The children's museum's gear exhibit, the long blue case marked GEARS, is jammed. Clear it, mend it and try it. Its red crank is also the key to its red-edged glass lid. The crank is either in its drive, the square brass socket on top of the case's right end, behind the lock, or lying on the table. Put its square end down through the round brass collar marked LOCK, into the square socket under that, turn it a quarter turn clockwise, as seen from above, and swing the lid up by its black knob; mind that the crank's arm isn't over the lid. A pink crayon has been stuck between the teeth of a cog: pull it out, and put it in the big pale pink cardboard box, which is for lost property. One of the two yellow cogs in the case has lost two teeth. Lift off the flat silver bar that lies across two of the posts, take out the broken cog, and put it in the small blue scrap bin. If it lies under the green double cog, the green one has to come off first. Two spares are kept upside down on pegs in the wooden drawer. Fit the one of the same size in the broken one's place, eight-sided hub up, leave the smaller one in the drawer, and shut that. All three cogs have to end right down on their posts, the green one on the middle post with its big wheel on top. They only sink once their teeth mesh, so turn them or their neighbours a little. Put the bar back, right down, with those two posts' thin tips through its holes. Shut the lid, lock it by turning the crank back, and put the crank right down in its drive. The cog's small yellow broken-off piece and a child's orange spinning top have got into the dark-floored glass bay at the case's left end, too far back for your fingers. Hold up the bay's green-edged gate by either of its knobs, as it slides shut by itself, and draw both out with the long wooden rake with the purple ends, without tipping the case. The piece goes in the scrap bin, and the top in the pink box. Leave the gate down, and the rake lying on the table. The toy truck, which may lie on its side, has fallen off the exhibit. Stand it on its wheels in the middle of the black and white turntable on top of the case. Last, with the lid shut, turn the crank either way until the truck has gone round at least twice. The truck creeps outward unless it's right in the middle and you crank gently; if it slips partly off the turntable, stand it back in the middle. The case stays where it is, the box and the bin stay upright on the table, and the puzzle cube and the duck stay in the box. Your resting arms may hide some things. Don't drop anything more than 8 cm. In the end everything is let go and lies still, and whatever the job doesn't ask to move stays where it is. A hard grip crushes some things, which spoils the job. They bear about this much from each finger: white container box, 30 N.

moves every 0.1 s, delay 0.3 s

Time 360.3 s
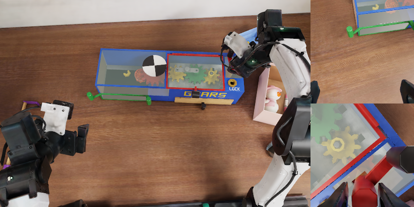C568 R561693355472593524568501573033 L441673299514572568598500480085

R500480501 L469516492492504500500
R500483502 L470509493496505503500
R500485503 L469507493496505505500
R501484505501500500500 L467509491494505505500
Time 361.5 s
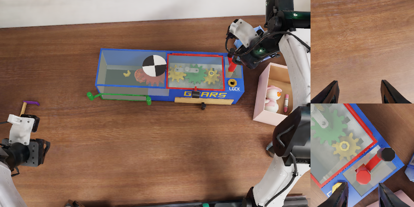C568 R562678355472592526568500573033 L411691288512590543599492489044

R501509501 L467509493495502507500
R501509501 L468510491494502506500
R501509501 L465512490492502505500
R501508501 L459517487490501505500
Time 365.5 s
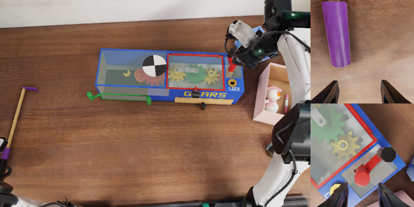C568 R562680355473593524568501573033 L374718273503600507600497493044

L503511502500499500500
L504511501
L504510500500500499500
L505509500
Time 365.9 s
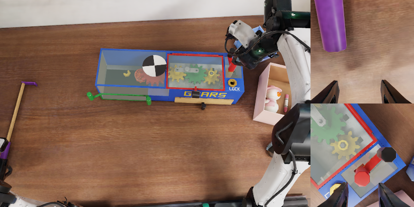C568 R562680355473593524568501573033 L372720274501600508600499493044

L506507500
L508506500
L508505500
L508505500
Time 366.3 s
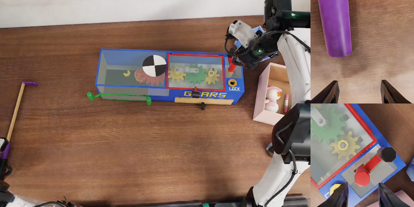C568 R562680355473593524568501573033 L371721274501600508600500493044

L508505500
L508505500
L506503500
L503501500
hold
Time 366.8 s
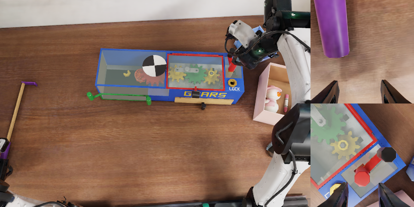C568 R562680355473593524568501573033 L372722274502600508600499493044

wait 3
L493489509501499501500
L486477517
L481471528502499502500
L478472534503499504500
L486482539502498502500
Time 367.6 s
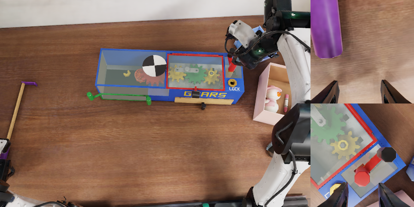C568 R562680355473593524568501573033 L373722274503600507600498493044

L492489541
L495494531
L492500525501497501500
L490503521502497502500
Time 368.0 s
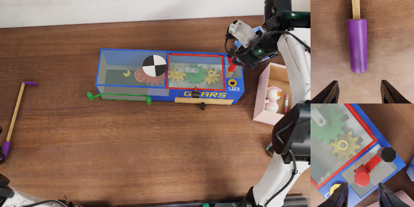C568 R562680355473593524568501573033 L368715284500600508600500492044

L491503519502498502500
L495505513
L495505508501499501500
L498507505
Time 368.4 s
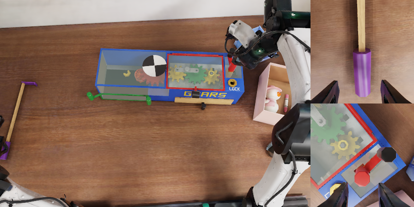C568 R562680355473593524568501573033 L367717292501600508600500493044

L502509503
L502509502499500499500
L505510500
L505511499498499498500
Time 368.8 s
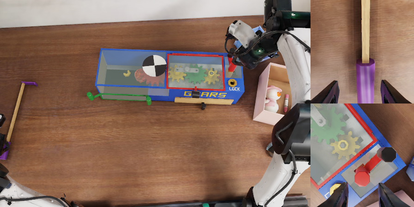C568 R562680355473593524568501573033 L366719293499600510600501494044

L506511499
L504508500
L503506500
L501504500
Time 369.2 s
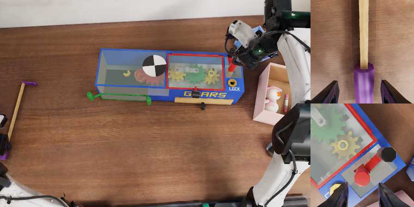C568 R562680355473593524568501573033 L367721293500600509600500494044

L501503500
L501503499
L501503500
L501503500
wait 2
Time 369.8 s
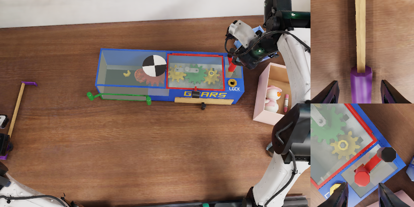C568 R562680355473593524568501573033 L368722293501600508600500495044

hold
hold
L500500499500500500464
L500500500500501500464
L500500500500500500484
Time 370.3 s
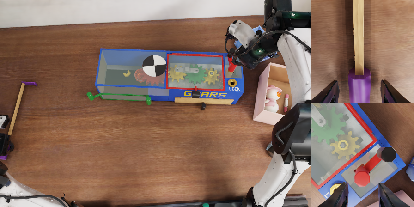C568 R562680355473593524568501573033 L368723293501600508600499495044

L500500500500500499490
L500500500500500499490
L500500500500501500490
hold
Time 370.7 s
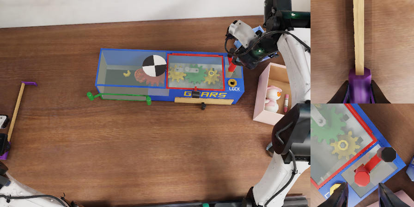C568 R562680355473593524568501573033 L368723293501600508600499495020

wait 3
R487490494503500503500 L493482499502500502490
R474480489506501505500 L486465497503501504490
R462481482507501507500 L494465493503502504490
R454480476508501508500 L501469491504503504490
R454484474508502508500 L511473487504503503490
R469491479504502506500 L512481487503503501490
